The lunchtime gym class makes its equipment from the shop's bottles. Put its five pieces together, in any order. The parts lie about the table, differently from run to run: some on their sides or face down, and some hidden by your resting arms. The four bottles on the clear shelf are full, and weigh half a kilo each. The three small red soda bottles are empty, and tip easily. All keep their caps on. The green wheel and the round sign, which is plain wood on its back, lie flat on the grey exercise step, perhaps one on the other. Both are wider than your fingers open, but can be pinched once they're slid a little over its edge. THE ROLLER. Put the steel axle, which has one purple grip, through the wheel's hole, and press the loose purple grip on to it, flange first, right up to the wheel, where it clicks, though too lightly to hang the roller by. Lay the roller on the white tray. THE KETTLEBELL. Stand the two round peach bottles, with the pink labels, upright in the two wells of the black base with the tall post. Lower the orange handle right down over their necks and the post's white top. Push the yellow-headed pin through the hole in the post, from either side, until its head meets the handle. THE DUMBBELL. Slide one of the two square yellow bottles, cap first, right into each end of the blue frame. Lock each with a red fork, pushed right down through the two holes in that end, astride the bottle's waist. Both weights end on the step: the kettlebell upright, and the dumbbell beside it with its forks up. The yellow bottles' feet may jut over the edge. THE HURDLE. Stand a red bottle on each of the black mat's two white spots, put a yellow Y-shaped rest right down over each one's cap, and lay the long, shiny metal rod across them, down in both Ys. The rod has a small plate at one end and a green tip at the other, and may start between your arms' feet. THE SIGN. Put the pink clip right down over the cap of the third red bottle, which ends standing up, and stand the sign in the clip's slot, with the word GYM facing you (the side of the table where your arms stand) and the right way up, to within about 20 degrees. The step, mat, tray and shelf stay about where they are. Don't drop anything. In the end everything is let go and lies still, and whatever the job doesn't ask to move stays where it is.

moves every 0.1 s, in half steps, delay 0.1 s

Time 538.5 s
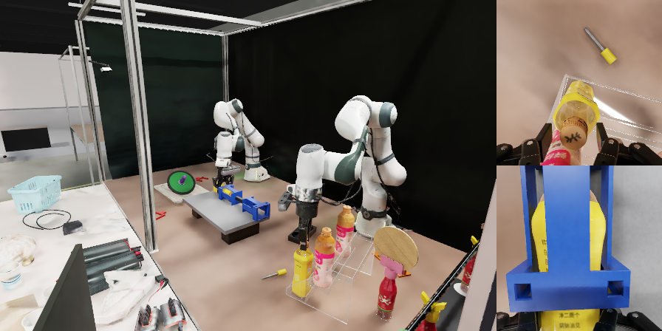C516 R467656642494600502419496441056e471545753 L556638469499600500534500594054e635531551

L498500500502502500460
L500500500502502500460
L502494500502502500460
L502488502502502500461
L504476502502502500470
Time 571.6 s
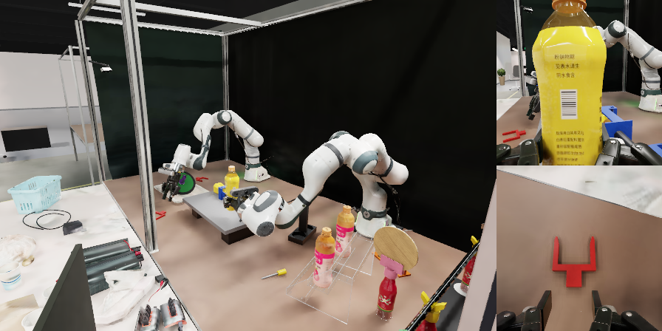C516 R381670644473587458416500555048e452562757 L485627564460499592592499540056e612566528

L514410495486500493490
L533374486477500487490
L555356479467500482490
L584386471461500478490
L606426467458498476490
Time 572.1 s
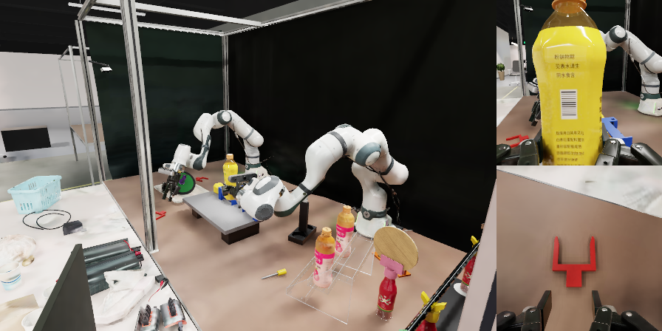C516 R381670644473587458416500555048e452562757 L485610561460505592592498540056e616557531

L618464465458498474490
L622494459458496472490
L619506455456494473490
L604508460460494476490
L604506460458494476490
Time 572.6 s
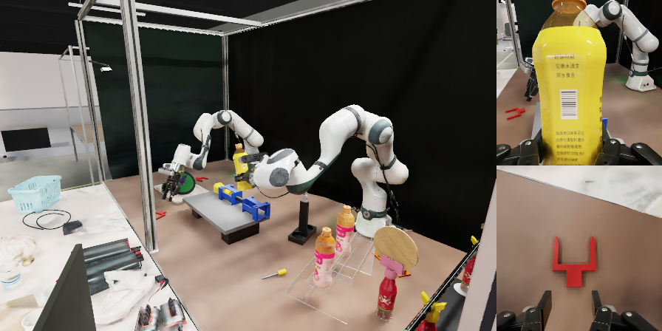C516 R381670644473587458416500555048e452562757 L500601554464531588592495540056e628540540

L605504456456492475490
L588504465463492480490
L592502460461492480490
L597506454455490477490
L605512448448490475490
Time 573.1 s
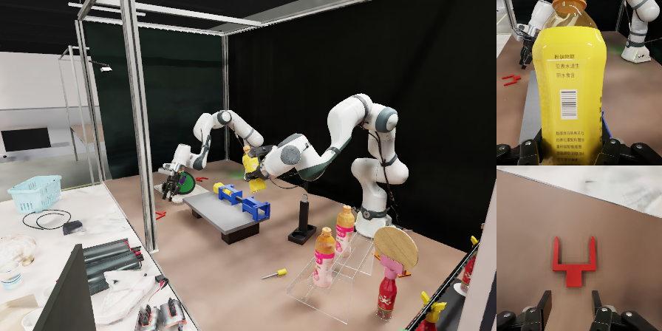C516 R381670644473587458416500555048e452562757 L513601548469553579591491541056e636532549

L607514441446488475490
L607520441444486475490
L605528442443486477490
L601538442443486479490
L599546444443486479490
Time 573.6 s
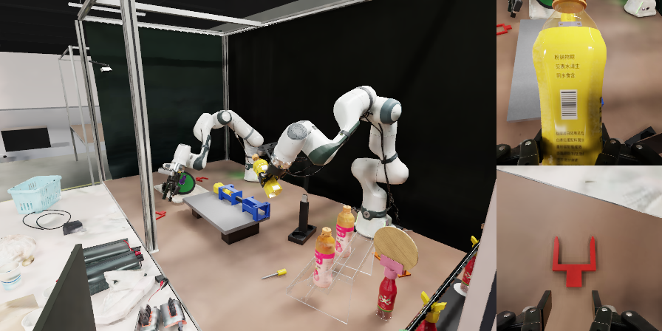C516 R381670644473587458416500555048e452562757 L529606540479577560588488546056e644526558

L578534457455488487490
L568542462457490489490
L564552462455490489490
L558550464459492490490
L554558469459492490490
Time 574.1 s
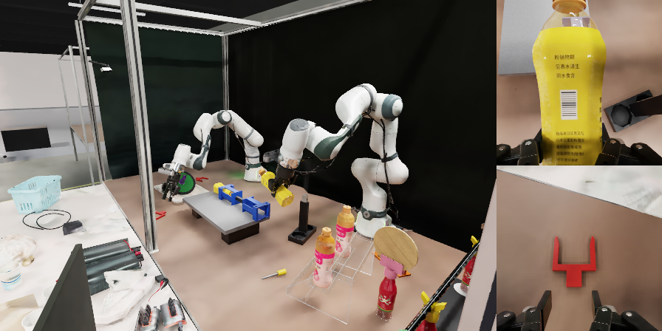C516 R381670644473587458416500555048e452562757 L540616534487591539584489553056e648523566

L550564471459494490490
L548570469457494491490
L544576473459494492490
L543578477462494494490
L539580478464496494490
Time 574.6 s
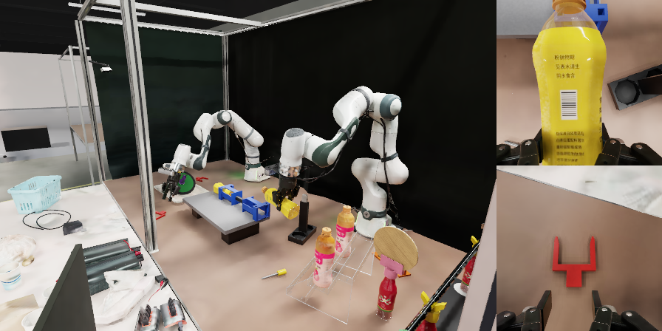C516 R381670644473587458416500555048e452562757 L545632531495598520581492558056e648523568

L531556480472498498490
L523558487476500497490
L515558489476500499490
L509562491478500499490
L506544494482500501490
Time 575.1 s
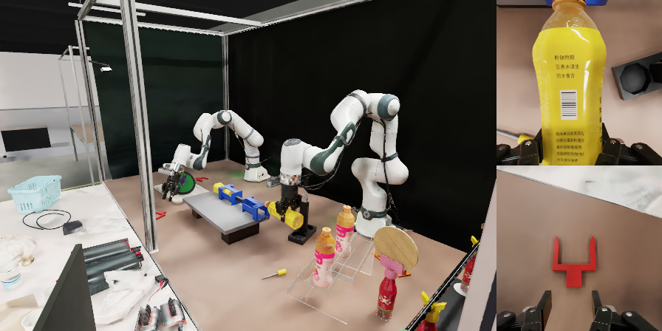C516 R381670644473587458416500555048e452562757 L550645531500600507580495560056e647523568

L502536498486502503490
L500526498488502503490
L498522500488502505490
L500516498488502505490
L498512496488504505490
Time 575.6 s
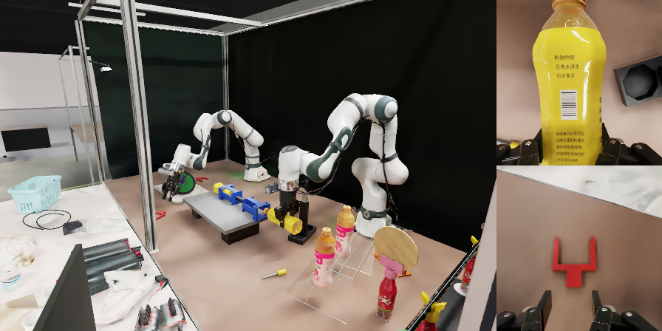C516 R381670644473587458416500555048e452562757 L550653534502600504579496561056e644524566

L498510494490504505490
L498506492490504505490
L496506492490502505490
L494508494490502505490
L496504492490504505490
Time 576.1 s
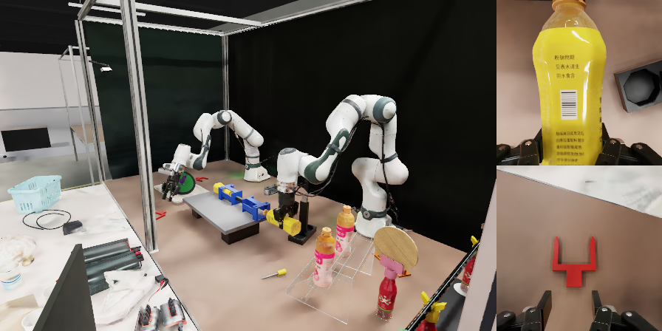C516 R381670644473587458416500555048e452562757 L549656536502600504579496561056e643525565

L496504492490504507490
L495502490490504507490
L497500488490504505490
L499498486490504505490
L501496484492502504490
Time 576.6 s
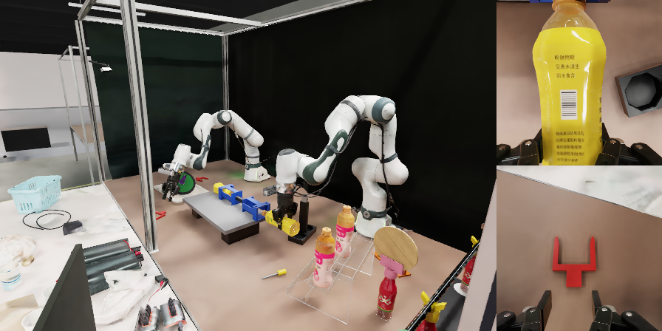C516 R381670644473587458416500555048e452562757 L548657538502600504579496561056e642525564

L499496484492502504490
L499494484492502504490
L499494484492504504490
L499494484492504504490
L499494484492504504490
L499494484492504504490
L499494484492504504490
L501494484492504504490
L503496488494502504490
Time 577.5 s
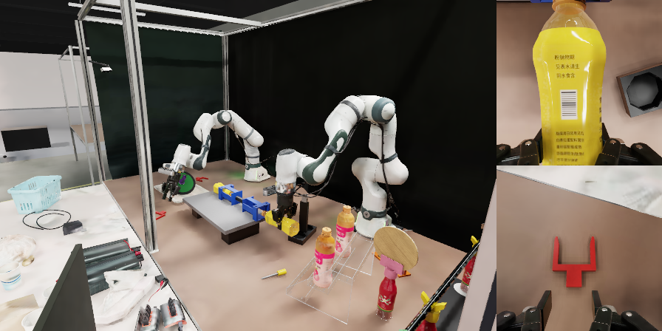C516 R381670644473587458416500555048e452562757 L547657537501600502579498561056e642525564

L507496492
L510498493
L510498493
L510496493
L510496495
L510496495
L510496495
L510496493
L510496493
L510496495
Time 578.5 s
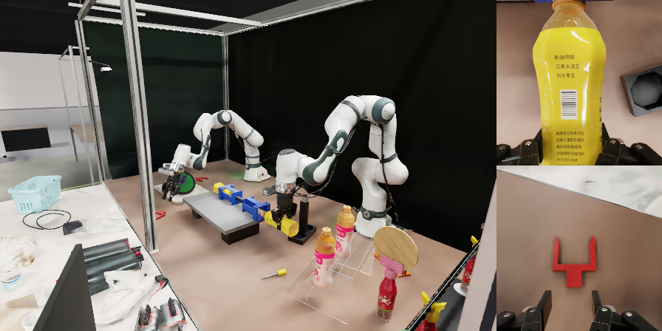C516 R381670644473587458416500555048e452562757 L547657536500600501579499561056e642525564

L510496495
L510494495
L510494495
L504494502
L498494508
L495494512
L491494517500500502490
L489494517
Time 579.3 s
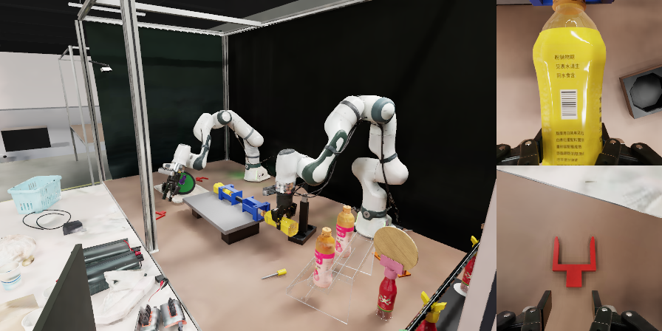C516 R381670644473587458416500555048e452562757 L546657538500600501580499560056e641525564

L487496517
L487496515
L485496513
L483496515
L481496517
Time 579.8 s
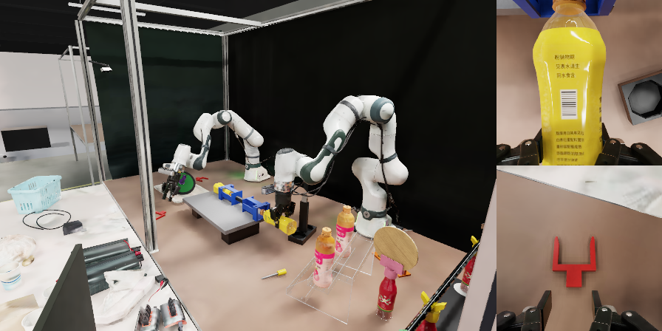C516 R381670644473587458416500555048e452562757 L545657541500600501580500560056e641525565

L475496522
L471496524
L470498526
L468500526
L468500526
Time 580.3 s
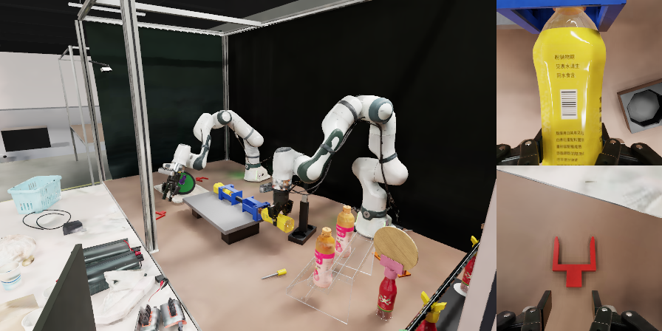C516 R381670644473587458416500555048e452562757 L542657545499600501580500560056e640525565

L468500526
L468500526
L470500528
L470500528
L472500528
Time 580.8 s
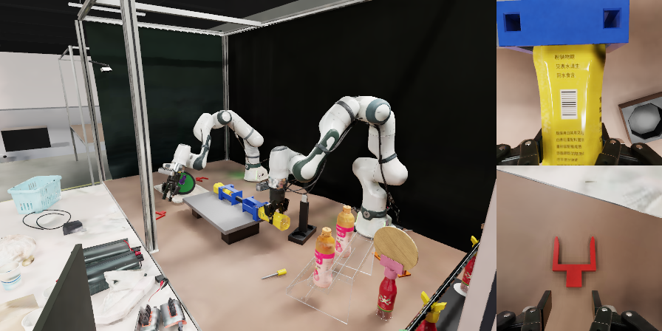C516 R381670644473587458416500555048e452562757 L538657550498600501580501560056e638526565

L472500528
L472500528
L472500528
L472500528
L474498528
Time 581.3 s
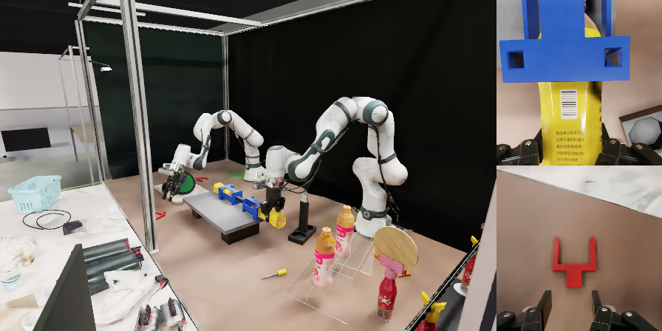C516 R381670644473587458416500555048e452562757 L534657555497600501580502560056e636527564

L474498528
L476498526
L477498523
L479498519
L481498517
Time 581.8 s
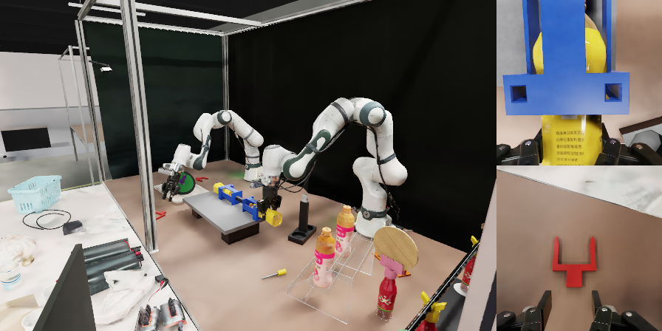C516 R381670644473587458416500555048e452562757 L531657559497600501580502560056e634528564

L483498517
L485498515
L487498513
L487498511
L489498509
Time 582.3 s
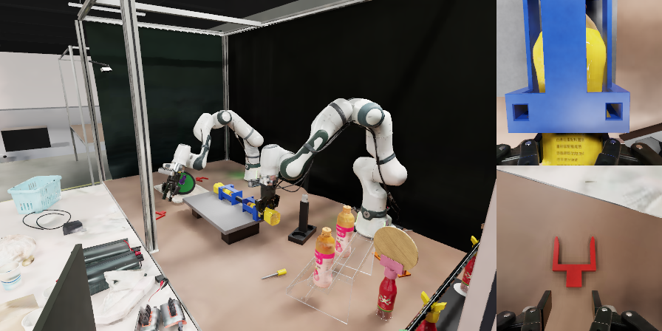C516 R381670644473587458416500555048e452562757 L529657562497600501580502560056e632529564

L492498506
L494498504
L494498502
L494498502
L494498502
L494498502
L494498502
L494498502
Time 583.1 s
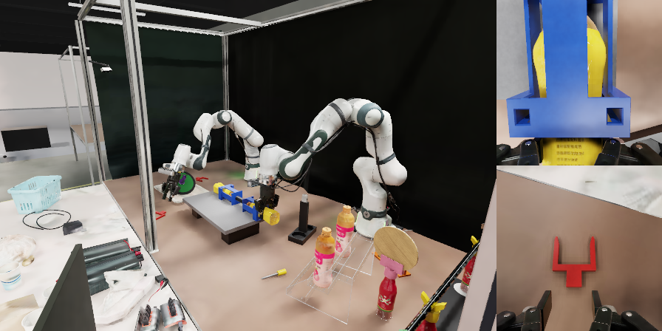C516 R381670644473587458416500555048e452562757 L528657562498600501580501560056e632529564

L494500504
L494500504
L494500504
L496500504
L496502504
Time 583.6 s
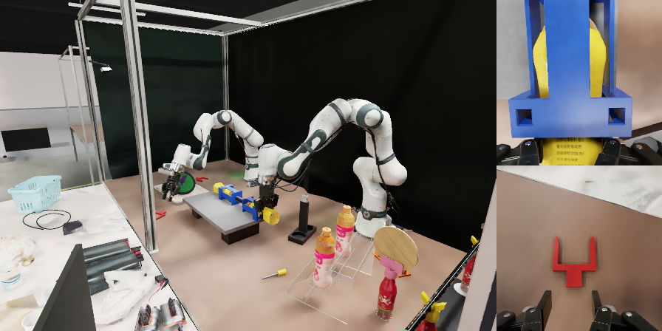C516 R381670644473587458416500555048e452562757 L528657562500600501580500560056e631530563

L496498506498500500490
L496496508494500498490
L493496514
L489498521
L485500525
L484502529
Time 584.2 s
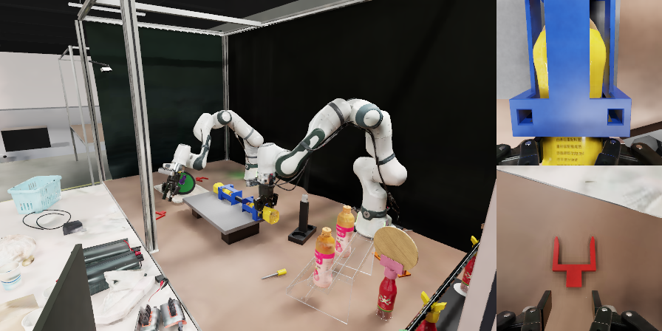C516 R381670644473587458416500555048e452562757 L527656563501600498579501561056e630530563

L482502529
L482500531
L482500531
L482500531
L482500531
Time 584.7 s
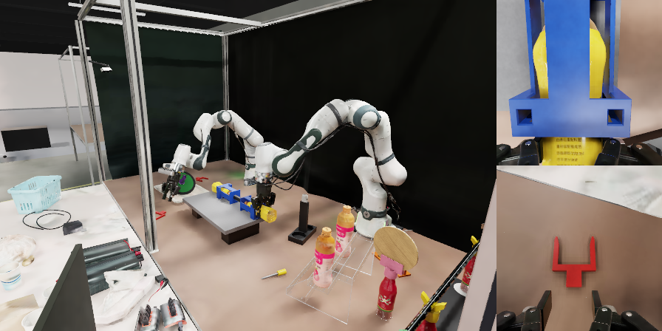C516 R381670644473587458416500555048e452562757 L525656566501600498579501561056e628531563

L482500531
L482500531
L482500531
L482500529
L482500529
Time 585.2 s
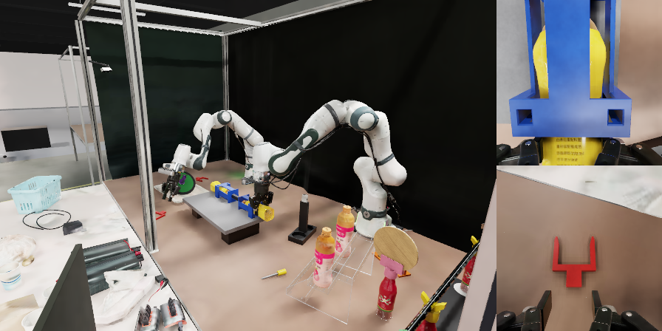C516 R381670644473587458416500555048e452562757 L522656570501600498579501561056e626532563

L482500529
L484500529
L485500525
L487500525
L487500525
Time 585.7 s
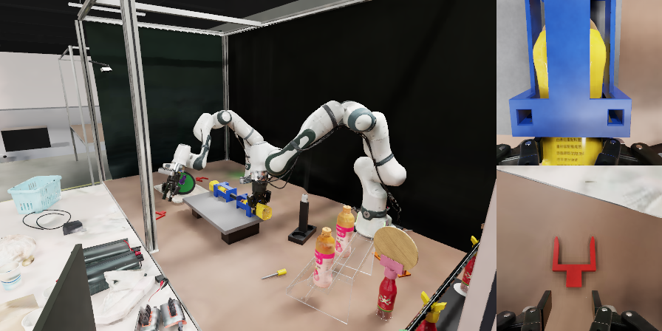C516 R381670644473587458416500555048e452562757 L520656573501600498579501561056e624533563

L489500523
L489500523
L489500523
L491500521
L493500516
